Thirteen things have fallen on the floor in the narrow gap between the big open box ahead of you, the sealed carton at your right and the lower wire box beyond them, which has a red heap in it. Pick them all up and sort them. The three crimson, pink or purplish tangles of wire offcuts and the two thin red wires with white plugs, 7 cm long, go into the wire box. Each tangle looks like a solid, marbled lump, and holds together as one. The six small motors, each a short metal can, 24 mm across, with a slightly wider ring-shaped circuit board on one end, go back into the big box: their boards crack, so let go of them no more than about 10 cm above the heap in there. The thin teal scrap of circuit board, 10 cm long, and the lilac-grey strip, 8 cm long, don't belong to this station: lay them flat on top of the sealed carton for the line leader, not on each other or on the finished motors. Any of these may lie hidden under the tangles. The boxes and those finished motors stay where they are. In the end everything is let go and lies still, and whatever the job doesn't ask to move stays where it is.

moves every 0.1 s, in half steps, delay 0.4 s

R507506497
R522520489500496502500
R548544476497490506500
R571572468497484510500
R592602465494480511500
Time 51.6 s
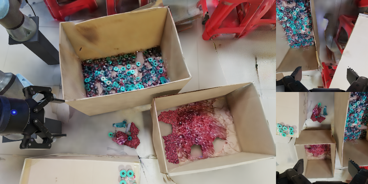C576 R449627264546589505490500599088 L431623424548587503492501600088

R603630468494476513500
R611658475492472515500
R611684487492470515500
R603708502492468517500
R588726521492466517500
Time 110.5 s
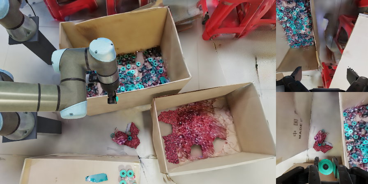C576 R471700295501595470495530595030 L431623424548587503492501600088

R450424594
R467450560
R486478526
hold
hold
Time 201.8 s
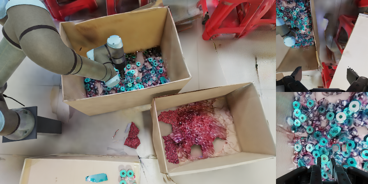C576 R475784350507596474478527594020 L431623424548587503492501600088

R502370470500494502500
R503372466500494502500
R502374458504492501500
R502376454508492499500
R504382442512492500500
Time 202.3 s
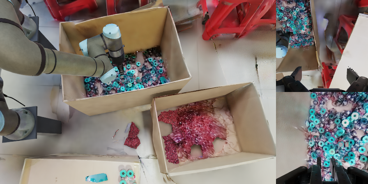C576 R475755346507596474474527593020 L431623424548587503492501600088

R505384436514494500500
R507392424514494498500
R507396420514492498500
R509406410514492498500
R509410406516492498500
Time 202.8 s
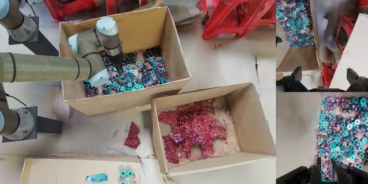C576 R475727335507598479468522592020 L431623424548587503492501600088

R512418401516494498500
R515420397514494498500
R517424395512494498500
R517424395510494497500
R513450433506496499500
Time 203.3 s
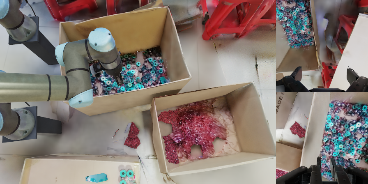C576 R477706316509599492463511592020 L431623424548587503492501600088

R506476471
hold
hold
hold
R505508497
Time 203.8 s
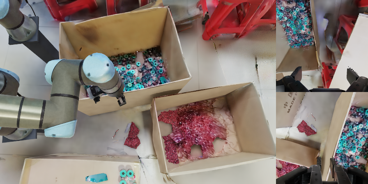C576 R481691296510599500459504591020 L431623424548587503492501600088

R516534488498494502500
R534574475496486501500
R546616458493478503500
R550652445491474505500
R544684433489470508500
R530710428487466508500
R513728423488460510500
R491740424488458510500
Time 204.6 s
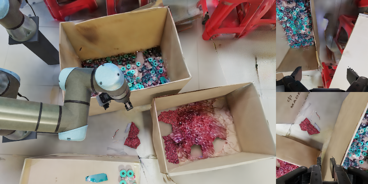C576 R487706291509600498451506587020 L431623424548587503492501600088

R466742427488458512500
R439736431488458514500
R420720438490460515500
R404702448492462515500
R397676459494466513500
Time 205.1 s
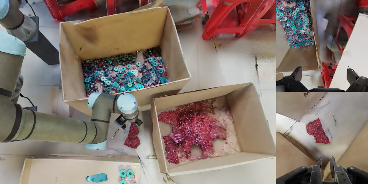C576 R491755275504600491427509568020 L431623424548587503492501600088

R397646469496468514500
R408614479496474512500
R425584485497480508500
R453550491497488506500
R478522495
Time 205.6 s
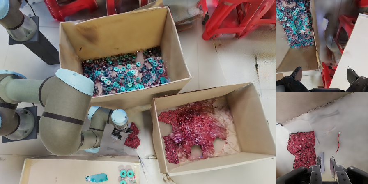C576 R472801263497599484410504542020 L431623424548587503492501600088

R496504499
hold
hold
hold
hold
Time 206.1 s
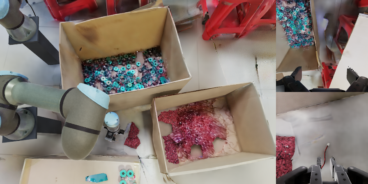C576 R460815260494598482405500531020 L431623424548587503492501600088

R498512498
R498524498
R499524496
R501522496
R499522494
R499526494
R497524493
R499522496
R499520496
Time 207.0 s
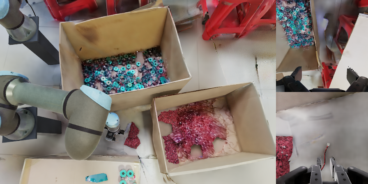C576 R459819260494598482405500531020 L431623424548587503492501600088

R501514496
R499512496
R499512496
R499510496
R500506498
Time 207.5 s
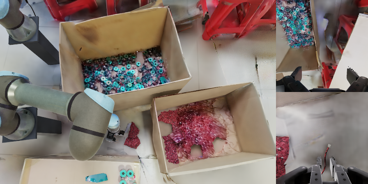C576 R459824259493598482405500531020 L431623424548587503492501600088

R500502498500502498480
R500502498500502498480
R500502500500500500481
hold
hold
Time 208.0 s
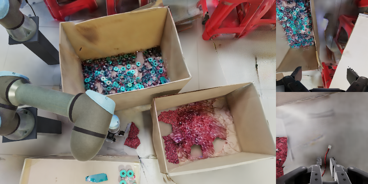C576 R459826259494598482405500531020 L431623424548587503492501600088

hold
hold
hold
hold
hold
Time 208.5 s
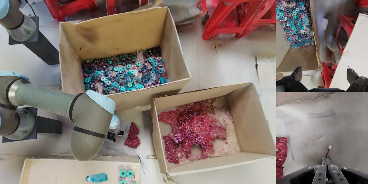C576 R459826258494598482405500531002 L431623424548587503492501600088

hold
R498480500
R498460500
R500462498
R504482499
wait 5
